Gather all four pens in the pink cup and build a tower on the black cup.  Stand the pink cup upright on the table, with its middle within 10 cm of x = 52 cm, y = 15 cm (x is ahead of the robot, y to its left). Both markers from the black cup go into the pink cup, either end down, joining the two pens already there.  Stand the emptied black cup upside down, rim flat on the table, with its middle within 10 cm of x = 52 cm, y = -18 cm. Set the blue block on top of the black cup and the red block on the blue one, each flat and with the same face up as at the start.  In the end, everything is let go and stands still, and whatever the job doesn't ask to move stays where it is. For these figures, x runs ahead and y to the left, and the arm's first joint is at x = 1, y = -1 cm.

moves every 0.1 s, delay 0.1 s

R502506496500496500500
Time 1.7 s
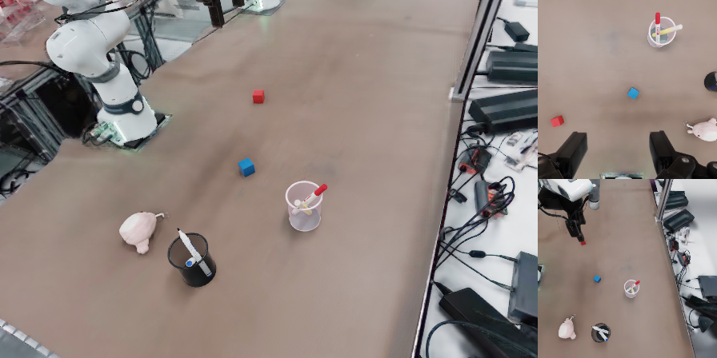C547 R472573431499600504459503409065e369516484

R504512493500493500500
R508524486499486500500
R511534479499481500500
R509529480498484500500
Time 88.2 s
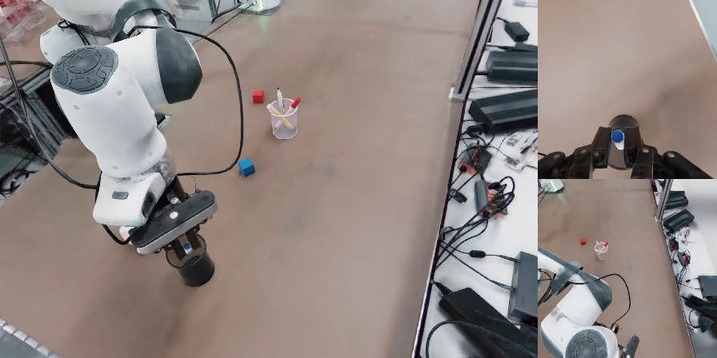C547 R449631335501600499422501438013e395539441

R516479544495488498490
R512484551494489498490
R505490542494491498490
R502493544494492498490
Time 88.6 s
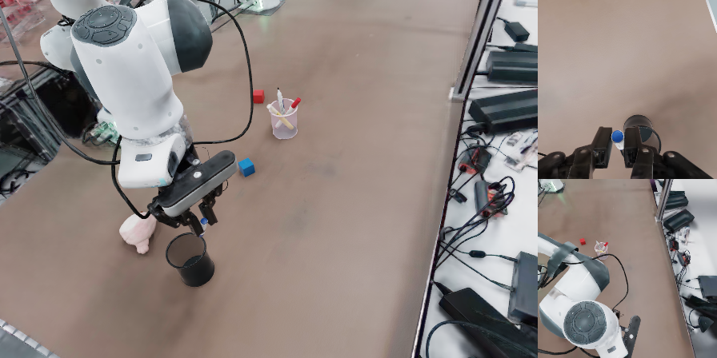C547 R457625344504600497429501429013e393534447

R502494544494491497490
R505494548494490497490
R503494540495492498490
R503493542495492498490
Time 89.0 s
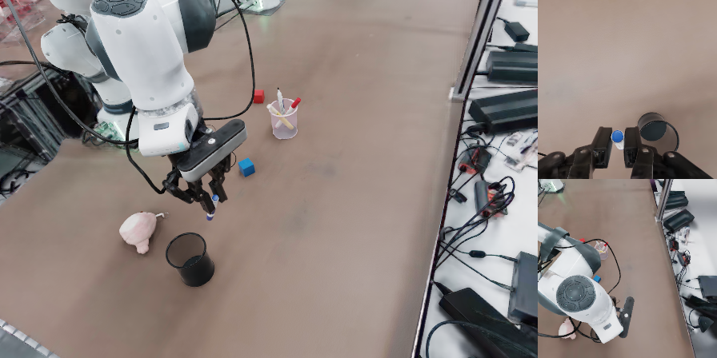C547 R461625356508600495436502423013e389527455

R504493543494492497490
R506494546494491496490
R503494539494492497490
R504494541494492497490
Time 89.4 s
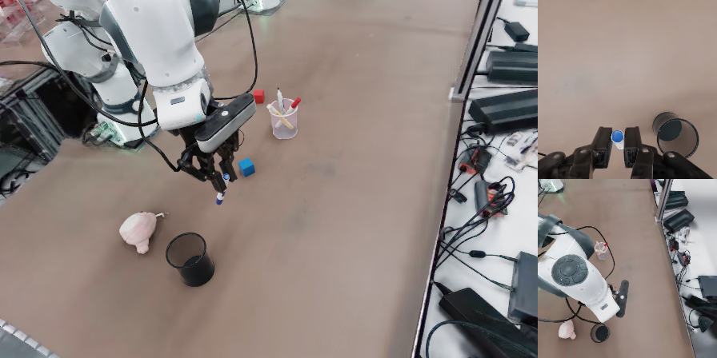C547 R465624367511599494442502419013e386523462

R504493542494491496490
R507494546494490496490
R504494538495492497490
R504494540495492496490
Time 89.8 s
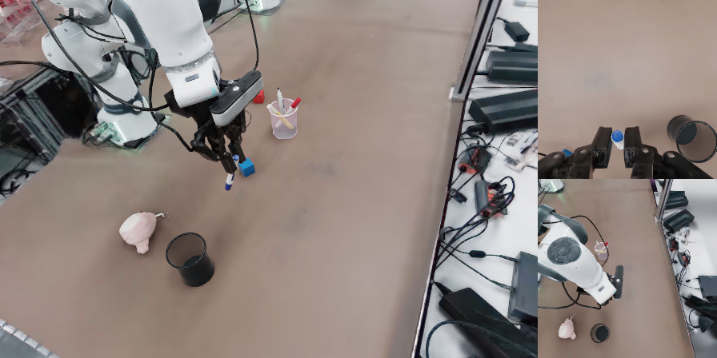C547 R470623379515599493449501414013e382520468

R505493541495492495490
R507494545495491495490
R505494539496493495490
R506493541496493495490
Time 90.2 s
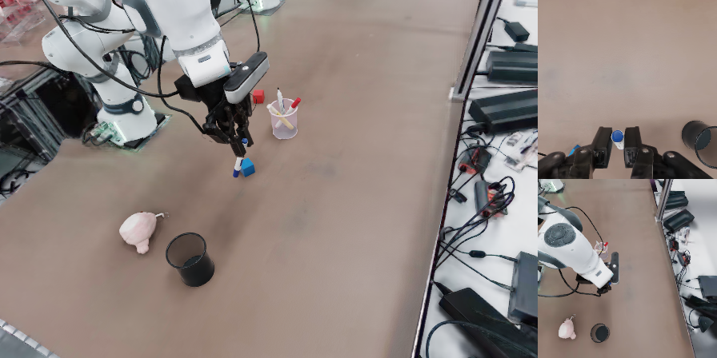C547 R474623390518598492457501410013e378518473

R507493542496492494490
R509493546496491493490
R506493539497493494490
R507493542498493493490
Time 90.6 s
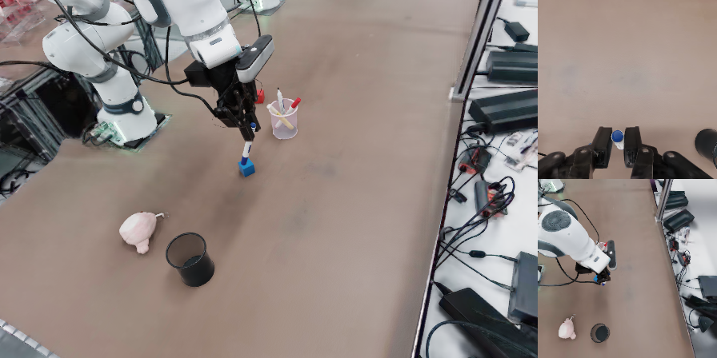C547 R478622401521597491465499406013e375517478

R508492544498493493490
R511493548498492492490
R508493541499493493490
R508493542499493493490
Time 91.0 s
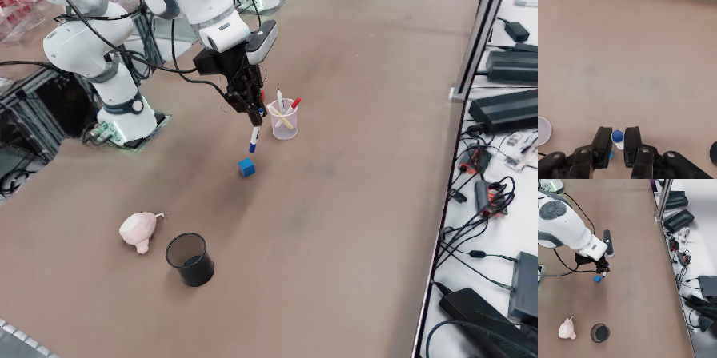C547 R482621412525596492473499404013e372516482

R508492542499493492490
R510492546499492492490
R507493539499494493490
R507493541499493493490
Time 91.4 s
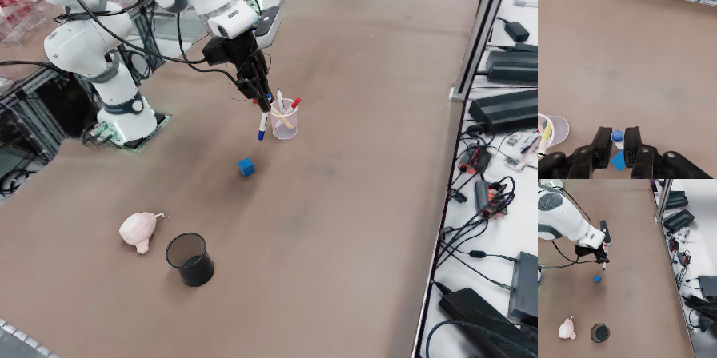C547 R486621424530595494481500402013e369516485

R508492542499493492490
R510492546499492492490
R506493538499494493490
R506492539499493493490
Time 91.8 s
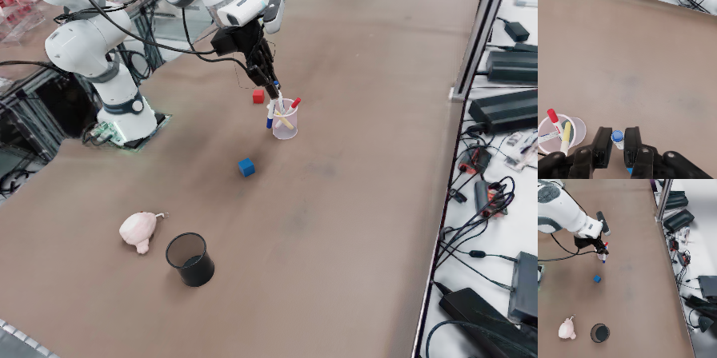C547 R491620435534594496489500401013e368516487

R507492540500493492490
R509492545500492492490
R506492537500494493490
R505492537500494493490
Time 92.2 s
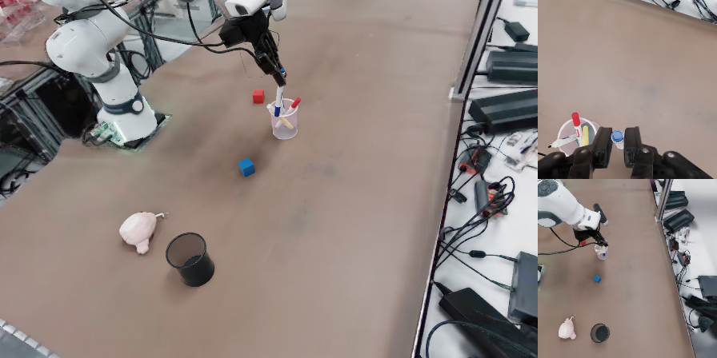C547 R495619447538593499498500400013e366516488

R505492534500494493490
R505492532500494493490
R504493529500495493490
R502493525500496494490
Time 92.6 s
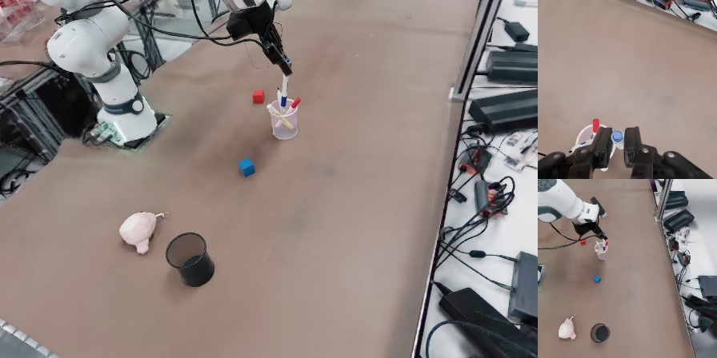C547 R499619457541591502505500400013e366516489

R499494517500498495490
R498494514500499495490
R497493512500499495490
R497494512500499495490
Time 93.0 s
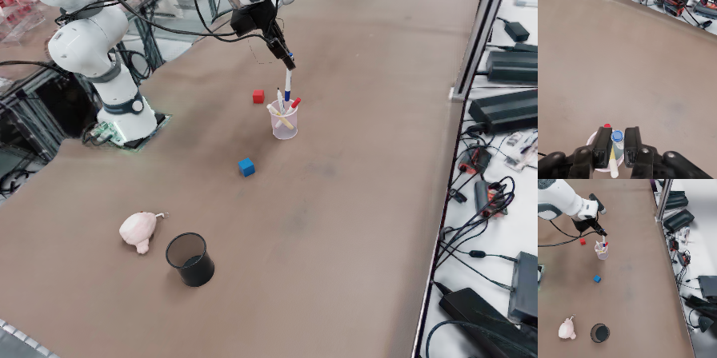C547 R501619462542591504509500400013e366516489

R497494512500499495490
R497494512500499495490
R497494511500499495490
R497493510500499496490
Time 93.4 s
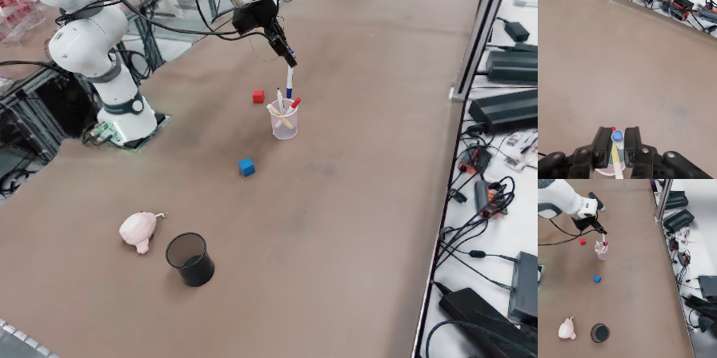C547 R502618465543590505511500401013e366516490

R496494507500500496490
R495494505500501496490
R495494503500501496490
R495494502500501496490
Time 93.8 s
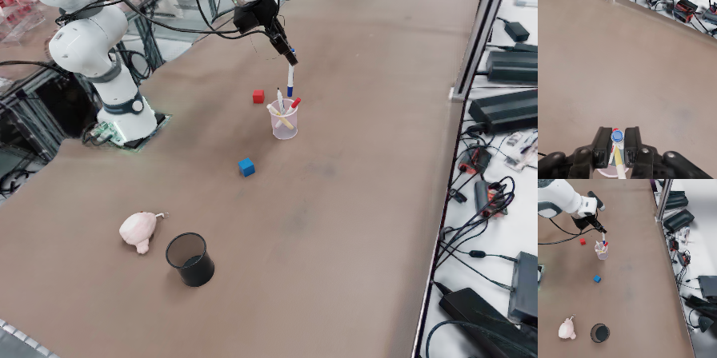C547 R502618467544590505512500401013e366516490

R495494502500501496490
R495494502500501496490
R494494502500501496490
R494494502500501497490
R494495502500501497490
R494494502500501497490
R494494502500501497490
R494494502500501497490
R494494502500501497490
R494494502500501497490
R494495503501501497490
R495496502
R496498501
R498499499
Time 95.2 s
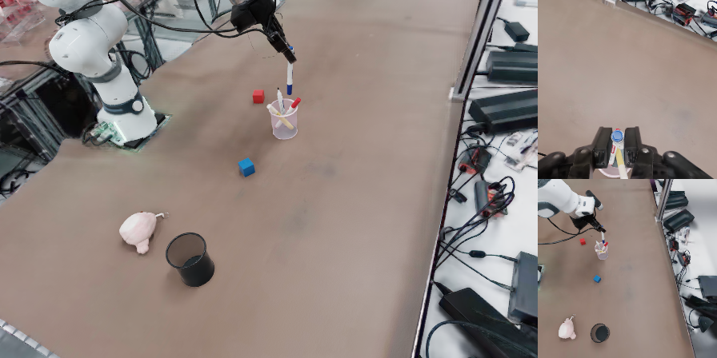C547 R501617468546589505512500401013e364516490

hold
hold
hold
R500510498
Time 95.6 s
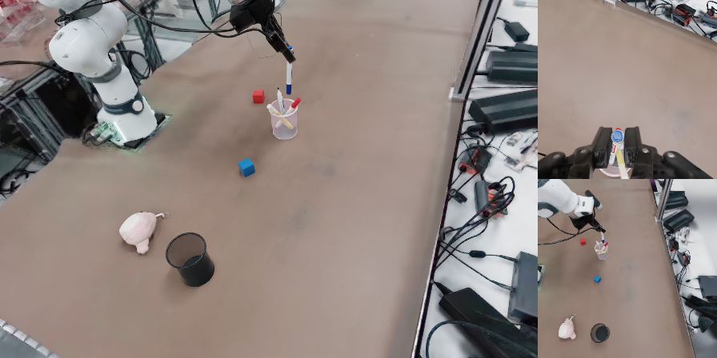C547 R501617468546589505512500401013e363516491

R499520498500501499490
R498534498
R497545499
R500539499
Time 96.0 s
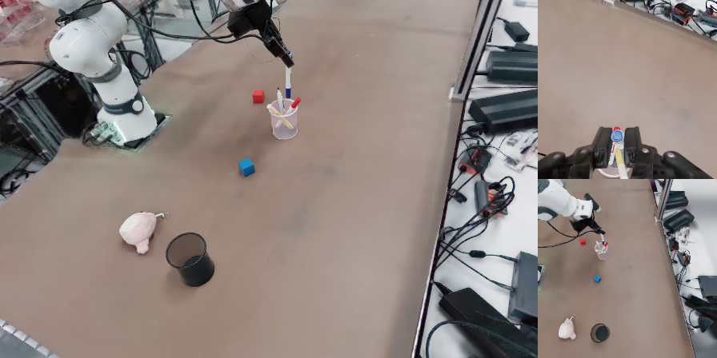C547 R499621467548588505511500401013e363516490

R503542498
R505544498
R505546498
R504546498
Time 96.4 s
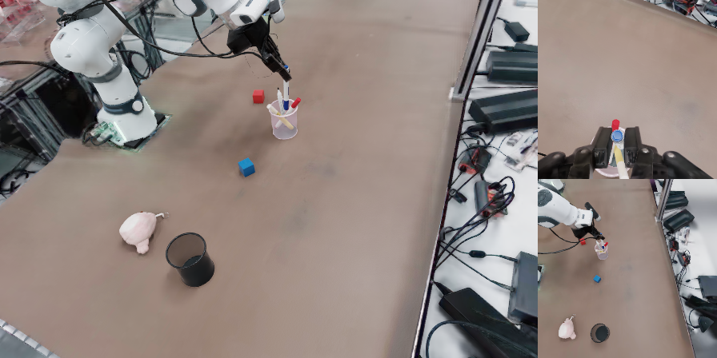C547 R497632467548588505510500401013e368516489

R505538498
R506532499
R507527499
R507524499
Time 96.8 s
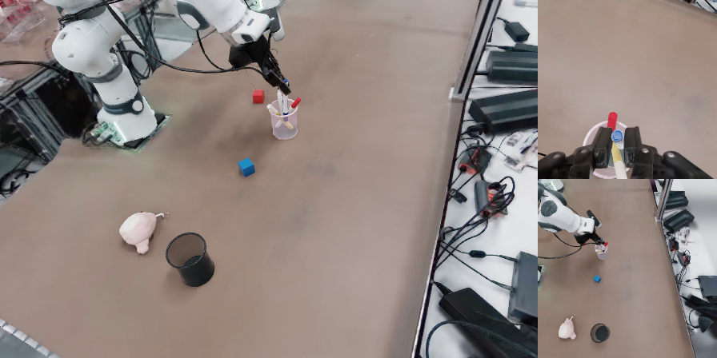C547 R496641467548588505510500401013e374516487

R507522499
R507517499
R508515499
R508515500
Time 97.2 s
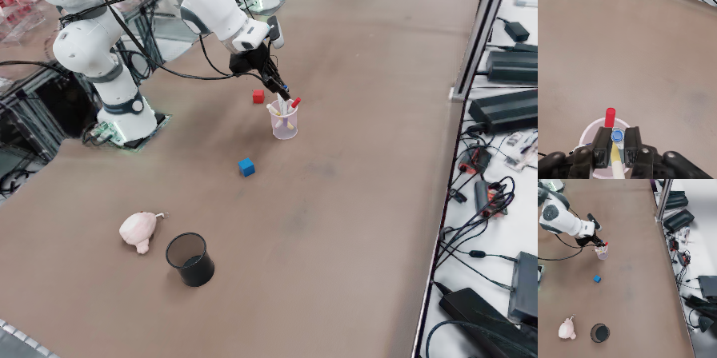C547 R496646467548588505510500401013e378517487

R509516500
R509517500
R509517500
R510514499
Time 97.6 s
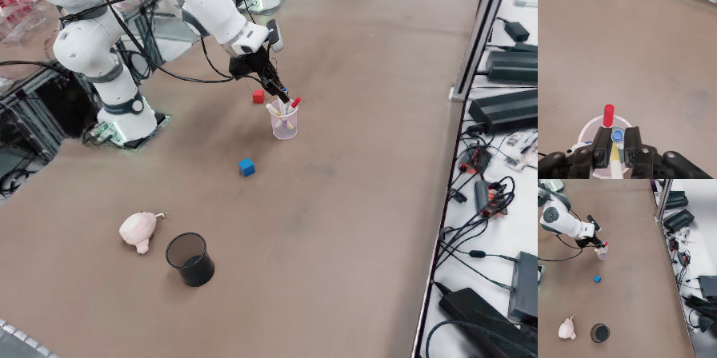C547 R495648467548588505510500401013e379517487

R511511500
R512508500500500501518
R512507500500500500518
R512507500500500500518
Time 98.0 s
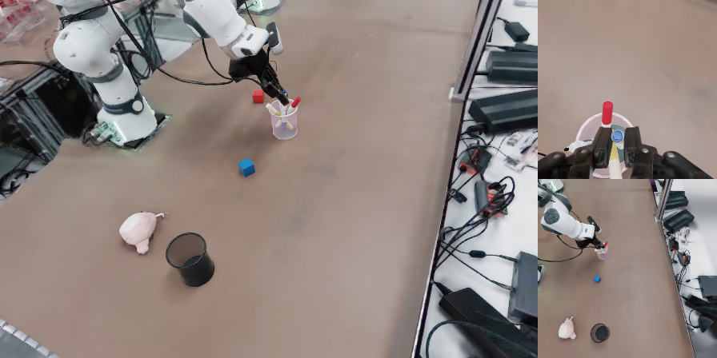C547 R494649467547588505510500401017e380517486

R512507500500500500510
R512507501
R512507501
R512507501
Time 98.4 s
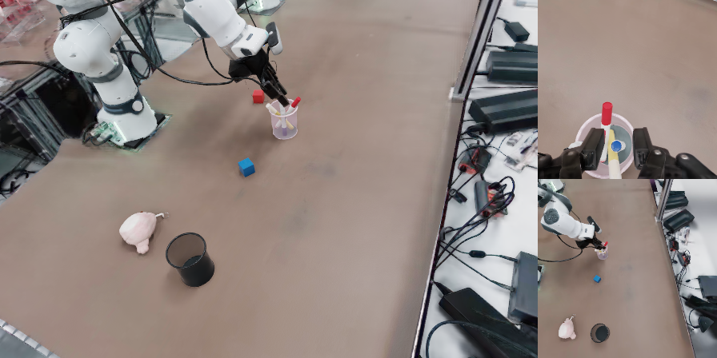C547 R495649467548588505510500401031e380517486

R512507501
R512508500
R511508500
R511508500
R511508501
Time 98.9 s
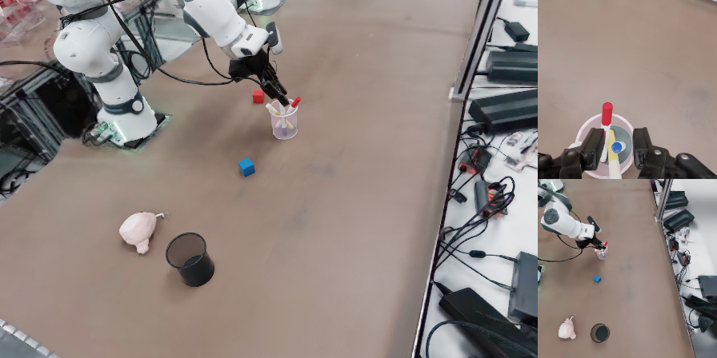C547 R495649467548588505510500401031e380518486

R511508501
R511508501
R511508500
R511508500
R511507500
R509506500
R508505501
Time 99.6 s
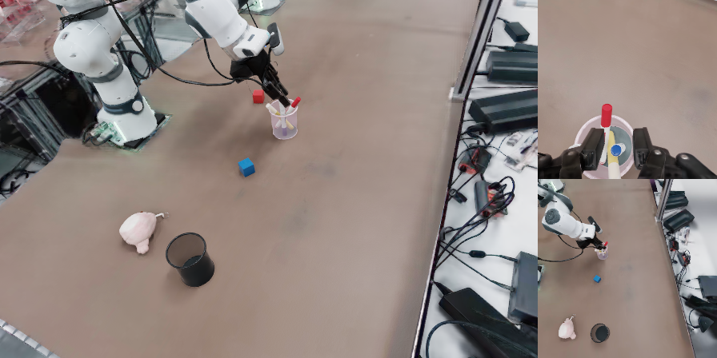C547 R495650467548588505510500401031e382518486

R508504501
R508504501
R507504501
R507505500
R507505500
R507505500
R507505500
R507505500
R507504500
R507504500
R505503500
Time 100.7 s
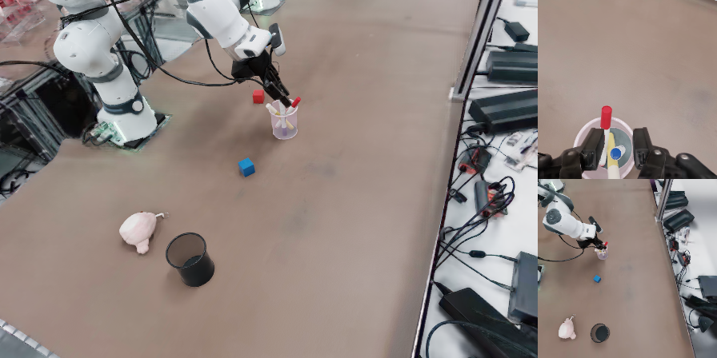C547 R496650467548588505510500401031e383518486

R503502501
R502501501
R502501501
R502501501
R502501501
R502501501
R497490500
R491480500
R487465497500497505500
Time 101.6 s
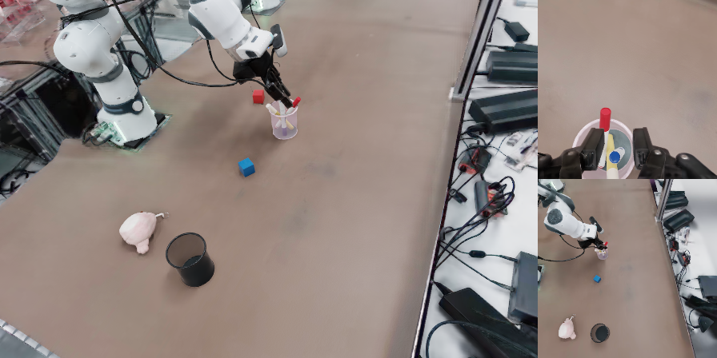C547 R497651466547588505511500401031e383518486

R483464496500498506500
R474452492500497511500
R466459479499495516500
R461467468497494520500
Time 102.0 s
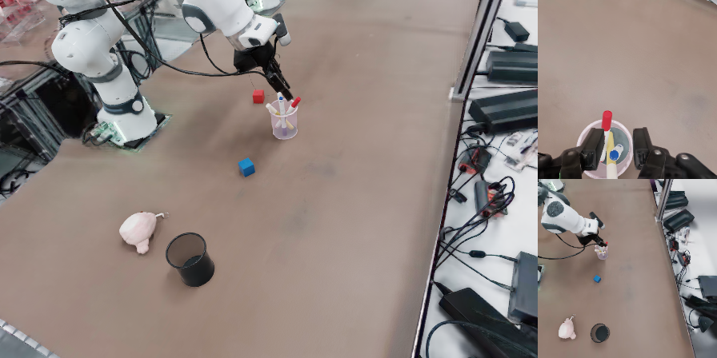C547 R496643466542591506516500401031e377517486

R466478468497496518500
R467488463495496518500
R466495460494495520500
R468497462494496519500
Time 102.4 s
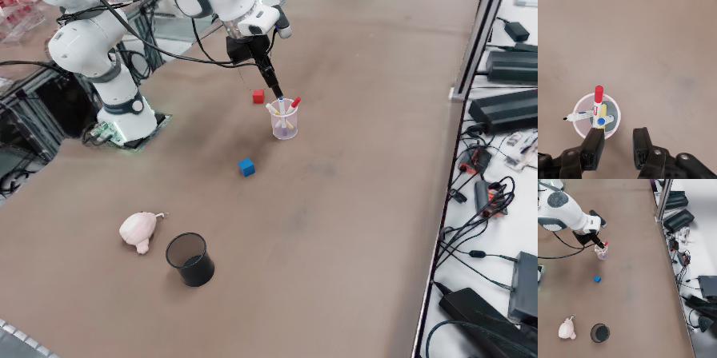C547 R490636458528596508523501403031e371516486

R469498457494496520500
R470500453493496520500
R472501454493496520500
R471502451492495520500
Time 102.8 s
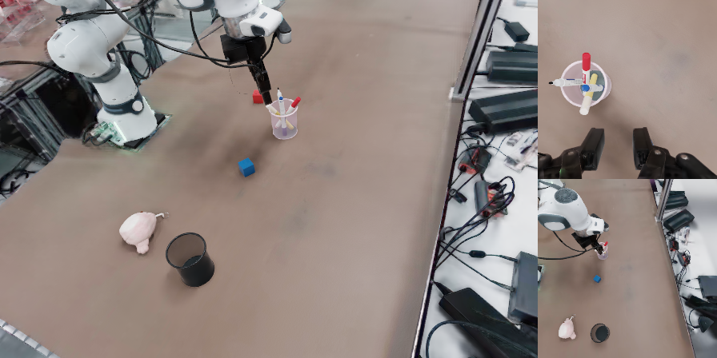C547 R482634449512599505530501404031e372516485

R470502449491494521500
R470501451492494520500
R469500450491494520500
R468499447490493520500
